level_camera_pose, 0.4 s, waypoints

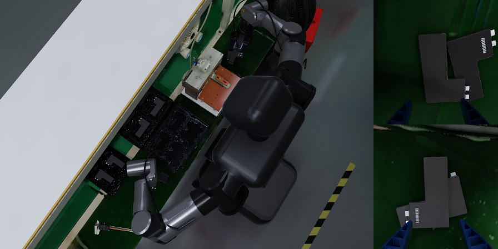R 297 1285 672, -9 97 -24, -93 0 37, 50. L -203 1282 -42, -3 99 -10, -37 -10 -92, 49. Camera 1341, 0 99 17, 100 0 0
R574821418491597476407500537050 L449820240497599490463490408049

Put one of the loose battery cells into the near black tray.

R574821418490597476407500537050 L449822240496599490466489407050
